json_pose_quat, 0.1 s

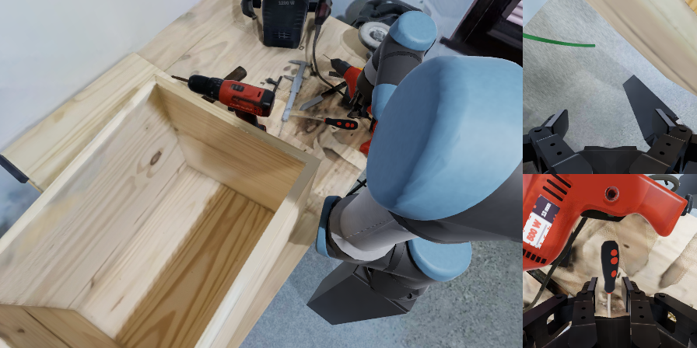R 289 -570 100, 18 -7 -98, -42 90 -14, 26. L 330 305 312, -2 1 -100, -67 -74 1, 85. Camera 163 1 799, 26 -35 -90, -80 -60 1
{"right": {"position": [0.289, -0.570, 0.100], "rotation": [0.080, -0.219, 0.971, -0.052], "gripper": 0.026}, "left": {"position": [0.330, 0.305, 0.312], "rotation": [0.000, -0.932, 0.361, 0.010], "gripper": 0.085}}

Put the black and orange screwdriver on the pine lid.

{"right": {"position": [0.287, -0.573, 0.085], "rotation": [0.080, -0.216, 0.972, -0.052], "gripper": 0.044}}
